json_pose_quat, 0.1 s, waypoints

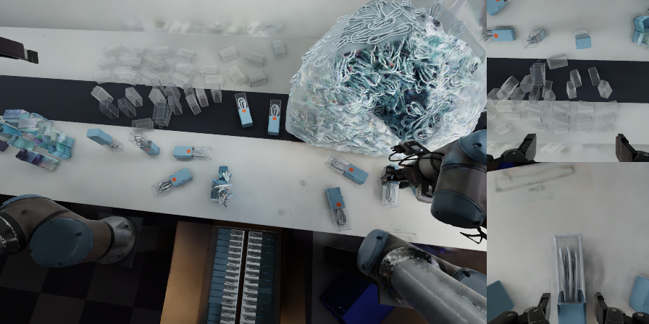R 289 -448 35, 0 -1 -100, 19 98 -1, 51. L 379 535 420, 48 0 -88, 0 100 0, 88. Camera 84 -8 754, 30 9 -95, 12 -99 -6
{"right": {"position": [0.289, -0.448, 0.035], "rotation": [0.002, -0.095, -0.995, 0.003], "gripper": 0.051}, "left": {"position": [0.379, 0.535, 0.420], "rotation": [0.248, -0.001, 0.969, -0.001], "gripper": 0.088}}

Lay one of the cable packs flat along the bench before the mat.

{"right": {"position": [0.289, -0.447, 0.031], "rotation": [0.002, -0.090, -0.996, 0.003], "gripper": 0.017}}
